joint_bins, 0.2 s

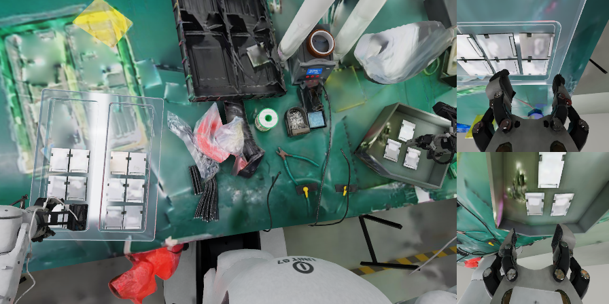R joints -24 -12 24 -73 -3 15 80, 369 -563 142, 0 0 -100, -33 -94 0, 75. L joints -16 18 40 -99 117 -56 17, 184 574 84, 0 0 -100, -100 6 0, 79. Camera 292 199 970, 8 -15 -99, -2 -99 15

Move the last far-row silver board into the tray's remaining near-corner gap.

128 128 128 128 128 128 128 160 155 127 102 117 110 126 117 166
